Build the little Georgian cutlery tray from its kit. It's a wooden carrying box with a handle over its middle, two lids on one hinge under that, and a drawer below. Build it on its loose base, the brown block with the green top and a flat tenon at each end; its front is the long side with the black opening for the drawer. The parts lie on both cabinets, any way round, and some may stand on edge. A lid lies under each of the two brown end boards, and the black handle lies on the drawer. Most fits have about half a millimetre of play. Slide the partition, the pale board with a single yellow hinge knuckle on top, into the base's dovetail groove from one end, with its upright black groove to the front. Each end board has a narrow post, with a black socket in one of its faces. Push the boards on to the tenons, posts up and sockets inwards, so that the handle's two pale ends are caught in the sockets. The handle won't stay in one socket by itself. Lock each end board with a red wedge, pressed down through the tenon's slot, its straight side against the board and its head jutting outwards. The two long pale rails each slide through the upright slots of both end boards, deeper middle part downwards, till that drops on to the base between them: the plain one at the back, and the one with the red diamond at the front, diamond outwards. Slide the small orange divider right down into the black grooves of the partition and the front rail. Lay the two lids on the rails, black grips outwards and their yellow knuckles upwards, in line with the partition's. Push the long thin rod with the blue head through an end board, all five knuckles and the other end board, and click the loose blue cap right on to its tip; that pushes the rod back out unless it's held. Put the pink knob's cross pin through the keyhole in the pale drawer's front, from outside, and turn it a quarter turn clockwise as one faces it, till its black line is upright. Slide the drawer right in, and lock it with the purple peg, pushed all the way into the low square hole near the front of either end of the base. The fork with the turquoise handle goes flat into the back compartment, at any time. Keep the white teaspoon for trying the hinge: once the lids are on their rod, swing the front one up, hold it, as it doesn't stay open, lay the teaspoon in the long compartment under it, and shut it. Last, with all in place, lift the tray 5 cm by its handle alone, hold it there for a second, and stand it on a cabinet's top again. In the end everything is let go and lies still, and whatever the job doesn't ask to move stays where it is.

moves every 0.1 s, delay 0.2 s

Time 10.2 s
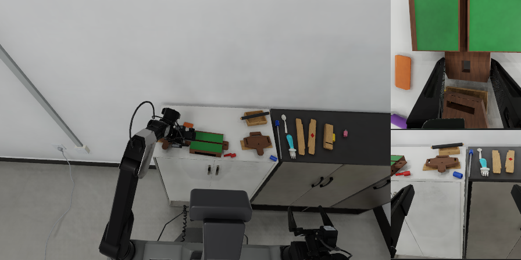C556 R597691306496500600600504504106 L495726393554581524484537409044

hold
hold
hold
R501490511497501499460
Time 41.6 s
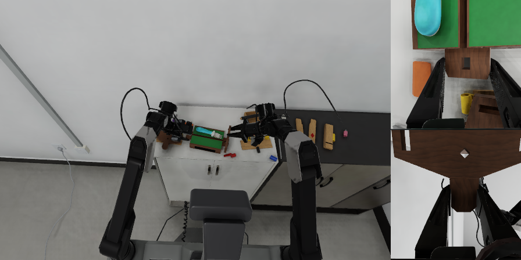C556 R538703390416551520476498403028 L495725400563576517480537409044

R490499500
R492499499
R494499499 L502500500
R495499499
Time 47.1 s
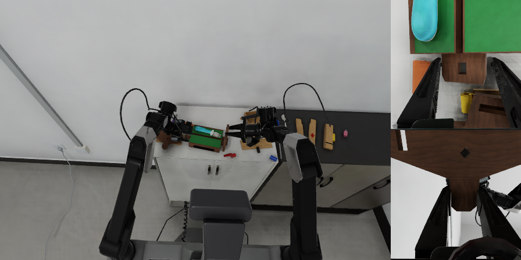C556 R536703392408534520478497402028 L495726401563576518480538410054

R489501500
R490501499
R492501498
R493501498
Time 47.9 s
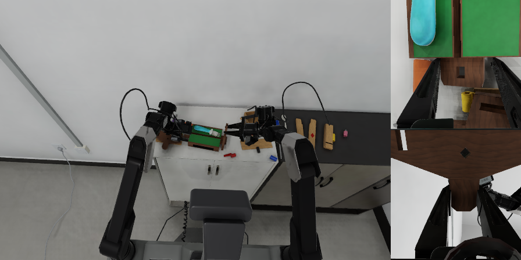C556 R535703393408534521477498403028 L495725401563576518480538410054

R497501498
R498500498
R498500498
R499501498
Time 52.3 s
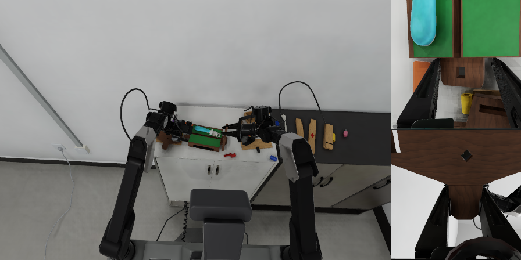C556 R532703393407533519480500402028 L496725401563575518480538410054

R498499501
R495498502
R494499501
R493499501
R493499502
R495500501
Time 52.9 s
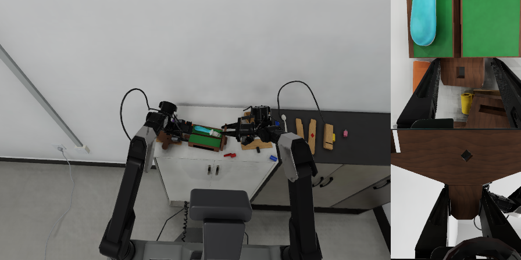C556 R531703393407533519480500402028 L496725401563575518480538410054

R497499500
R499499500
hold
R499499500501501500490 L497499503499500500500
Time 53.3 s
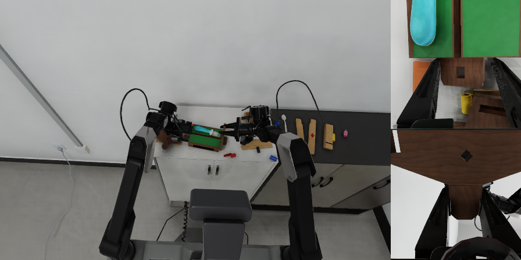C556 R530703393408533519480500402028 L496726401563575518480538410054

R498499500501502500490 L494499507
R498498500501502500518 L495499507500500500460
R499500500500501500518 L496499506501499500460
R500500500500500500515 L498499502501499501460
L498499501501499501460
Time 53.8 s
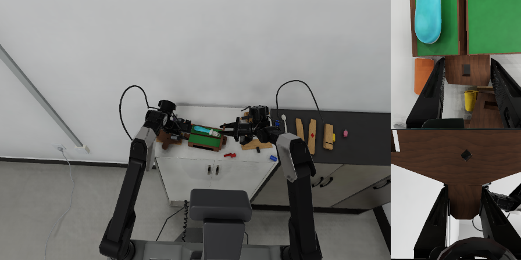C556 R529703394408533520478500402036 L495726402564575516480537409044

L498499501500499501460
L498499501
L498499502
R515495497 L499499501
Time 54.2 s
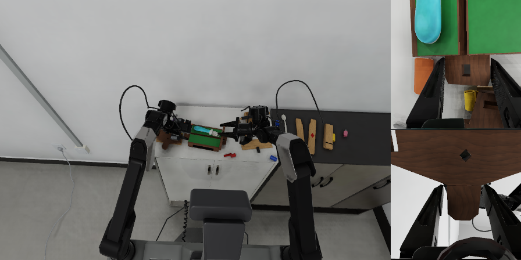C556 R529703394408533520478500402044 L495725402563576516480536409044

R529491495501500499500
R537487495
R534484497507499494500
R526485496512497489500
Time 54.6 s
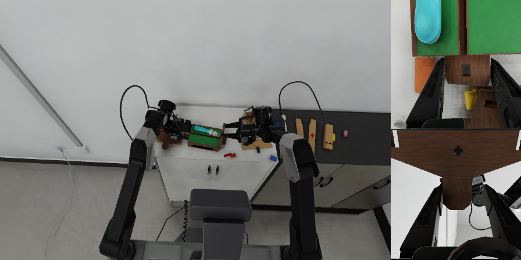C556 R534702392408534519480501402044 L494725402563576517480537409044

R521485497513496487500
R519484497514496487500
R518486497513496488500
R518487496513496488500
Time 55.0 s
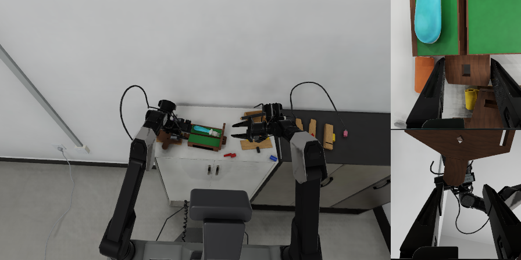C556 R543698389413545520487518402044 L494725402563576517480536409044

R519488496513496487500
R519487496514495487500
R518486496514495488500
R518487496513496488500
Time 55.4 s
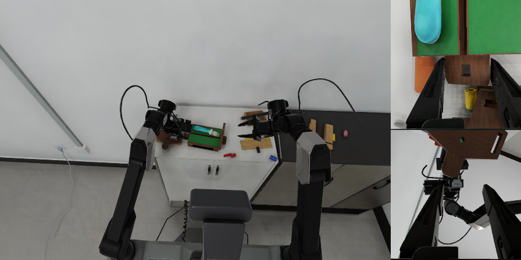C556 R550695387421556522500537407044 L494725402563576517480536409044

R518487495513496487500
R518487495514496487500
R518487494514495488500
R518487493513495488500
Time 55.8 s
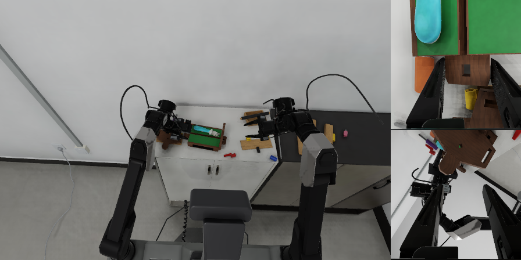C556 R556692385430566528515552416044 L494725402563576517480536409044

R519489493513496487500
R518488495514496487500
R518487494514495488500
R518486494514495488500
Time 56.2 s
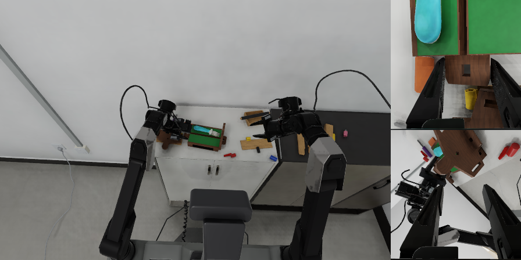C556 R562688383440572535532562428044 L494725402563576517480536409044

R519487494514496487500
R518487494514496487500
R518486493514495488500
R518487493514495488500
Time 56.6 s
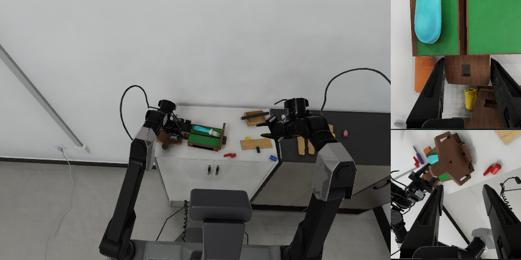C556 R569684381451575545550566444044 L494725402563576517480536409044

R518488494513497489500
R515489494511497490500
R512490495509497492500
R508493497505499496500
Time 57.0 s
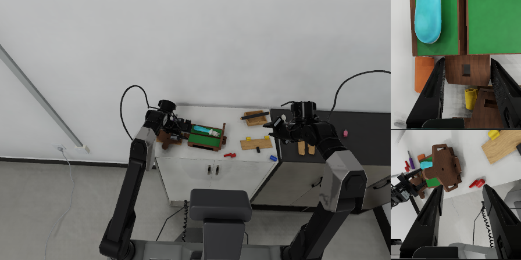C556 R574681379460574555564565460044 L494725402563576517480536409044

R507496498504500497500
R508496498505499495500
R509496497506498494500
R509494497506499495500
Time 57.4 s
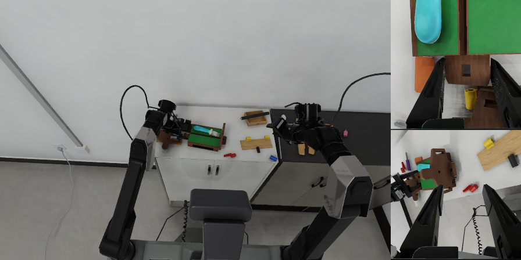C556 R577679378464572559570563466044 L494725402563576517480536409044

R509495497505499495500
R506496498504499497500
R504498500
R502499500
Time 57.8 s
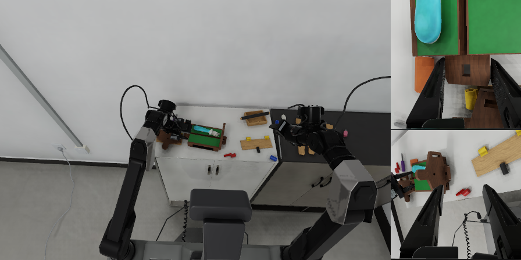C556 R579677377467570563575560473044 L494725402563576517480536409044

R502500500
hold
hold
hold
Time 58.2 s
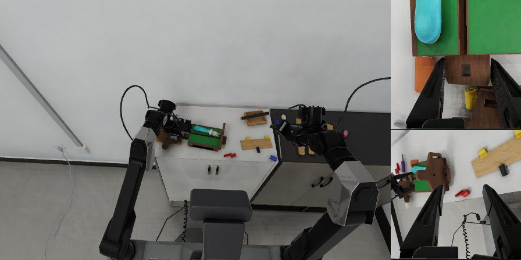C556 R580677376467570564576560474044 L494725402563576517480536409044

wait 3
L502500496500495500490
L504500492500489500490
L504501486500487501490
L506500484500488500490
L508501484500488500490
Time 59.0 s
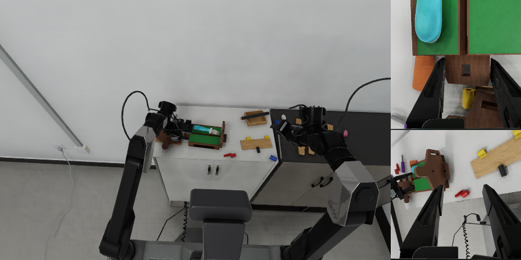C556 R580677376467570564576560473044 L494726402561576524490537407044

L508501486500488500490
L509501485500488500490
L509500485500489500490
L510500485500489500490
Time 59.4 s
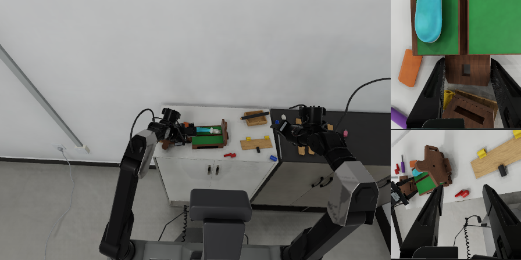C556 R580677376467570564576560473044 L496726397555576535508537407044

L510500486500489500490
L510501488500489499490
L509501489500491499490
L509500490500493499490
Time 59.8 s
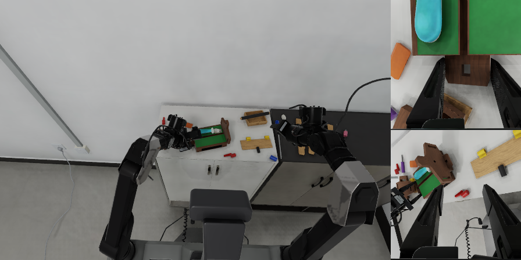C556 R580677376467570564576560473044 L499726392547577543524536410044

L506500493
L506500494500497500490
L506501493500496500490
L508500492500495500490
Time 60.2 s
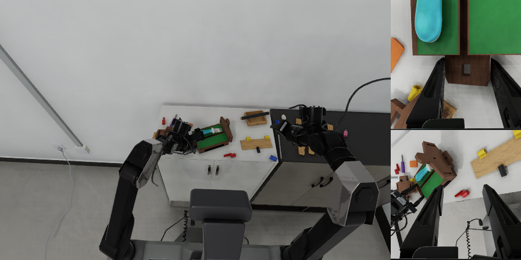C556 R580677376467570564576560473044 L501726390543576548533536413044

L507500493500495499490
L505500495
L503501497
L502500498
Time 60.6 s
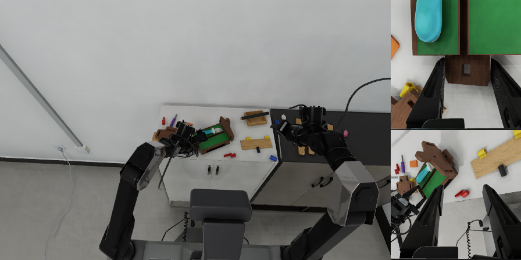C556 R580677376467570564576560473044 L503726388539577551539536416044

L502501498
L502500498
L502500498
L502500498
L502500499
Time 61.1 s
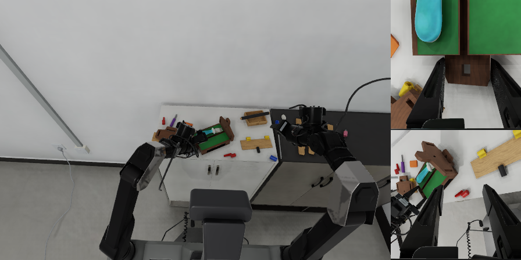C556 R580677376467570564576560473044 L503726388539576552540537416044

L502500499
L502500499
L502500499
L502500499
L502500499
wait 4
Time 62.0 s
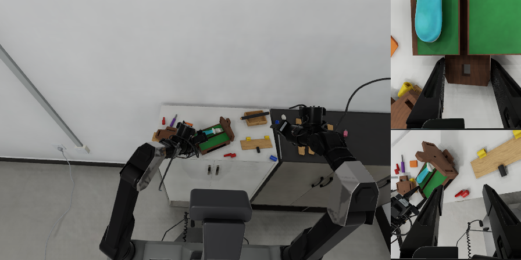C556 R580677376467570564576560473044 L503726388539576551540536416044

L498499499500500501514
L496497498500499501513
L495482493499500500511
L493468492
L508466493499501495500
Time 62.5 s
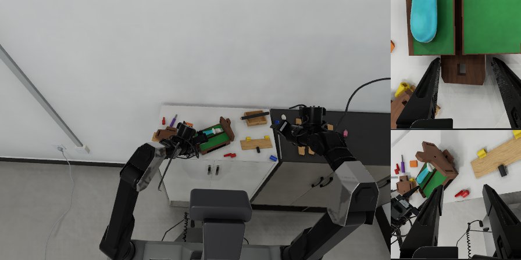C556 R580677376467570564576560473044 L503725386540577550539535415055

L524474494496503492500
L524487496496504494500
L525494497495504494474
L529495496494504493474
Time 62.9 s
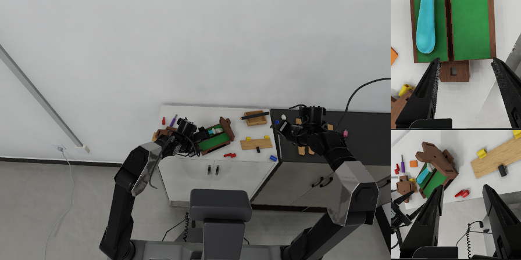C556 R580677376467570564576560473044 L509714381548576544537527411055

L525496498496503494485
L525501498496503494500
L525506499495503493500
L525509499495504494500
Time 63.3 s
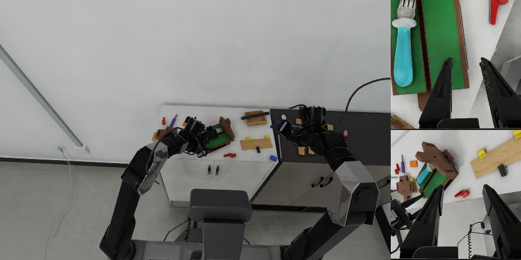C556 R580677376467570564576560473044 L520713377558574533533516407030

L520509500497503496500
L515507501498501497500
L511506501498500497500
L508505503499500497500
